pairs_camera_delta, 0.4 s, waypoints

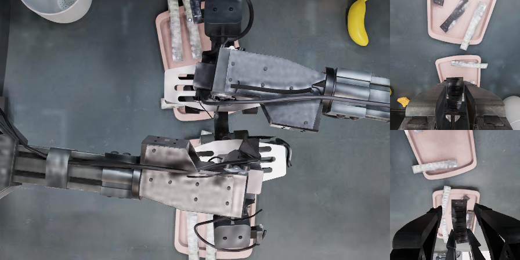R 40 -43 673, 4 5 100, 100 2 -4, 42. L 43 16 678, 0 -22 98, -100 9 2, 19. Camera 854, -3 -5 -100

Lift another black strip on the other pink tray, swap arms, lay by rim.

R: position x=+1 y=+0 z=-2 rotation rx=+0.0 ry=+0.0 rz=+0.2 grip=+1 | L: position x=-1 y=+1 z=+4 rotation rx=+0.0 ry=-0.2 rz=+0.1 grip=-5
